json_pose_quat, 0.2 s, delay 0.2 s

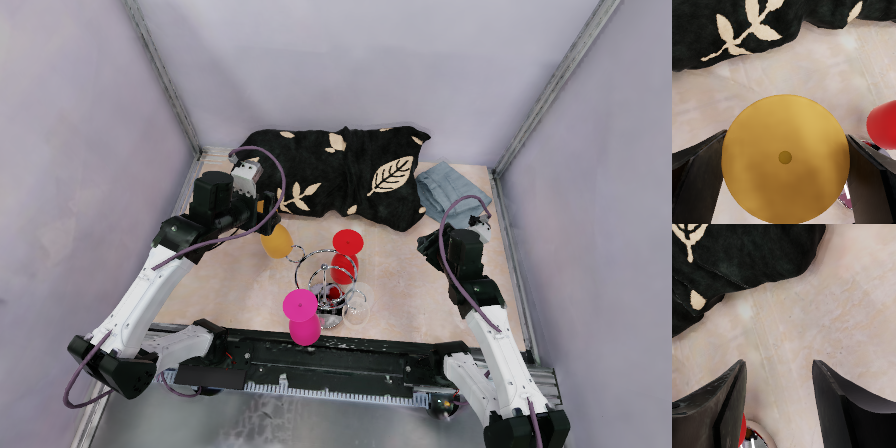R 279 -248 212, 86 5 -52, -29 -78 -56, 46. L 285 179 303, 77 -37 -52, -36 -92 12, 76. Camera -179 -30 1000, 54 3 -84, 8 -100 1
{"right": {"position": [0.279, -0.248, 0.212], "rotation": [0.185, -0.826, 0.276, -0.456], "gripper": 0.046}, "left": {"position": [0.285, 0.179, 0.303], "rotation": [0.144, 0.862, -0.134, 0.468], "gripper": 0.076}}

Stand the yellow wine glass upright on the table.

{"right": {"position": [0.255, -0.213, 0.269], "rotation": [0.306, -0.793, 0.293, -0.438], "gripper": 0.045}, "left": {"position": [0.319, 0.160, 0.356], "rotation": [0.312, 0.814, -0.051, 0.487], "gripper": 0.062}}
